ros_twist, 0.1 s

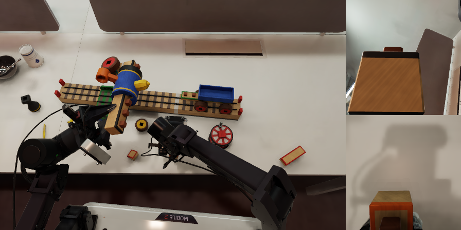R 273 25 75, 26 7 -96, 6 -100 -5, 31. L 257 167 372, 56 -80 22, -17 -37 -91, 31. Camera 15 5 878, 43 4 -90, 8 -100 0

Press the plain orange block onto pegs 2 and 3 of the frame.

right_twist: {linear: {x: 0.025, y: -0.016, z: 0.107}, angular: {x: 0.56, y: 0.14, z: -0.33}}
right_gripper: {position: 0.000}
left_twist: {linear: {x: 0.000, y: 0.000, z: 0.000}, angular: {x: 0.00, y: 0.00, z: 0.00}}
left_gripper: {position: 0.000}
